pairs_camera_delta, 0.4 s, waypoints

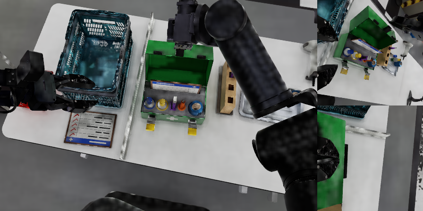R 65 -208 802, 2 -11 99, 100 8 -1, 0. L -183 -31 703, 74 4 67, 25 91 -32, 45. Camera 913, 0 -33 -94

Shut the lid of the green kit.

R: position x=+1 y=+35 z=-7 rotation rx=+3.7 ry=+2.1 rz=+2.2 | L: position x=+0 y=+0 z=+0 rotation rx=+0.1 ry=+0.0 rz=-0.1 grip=+1
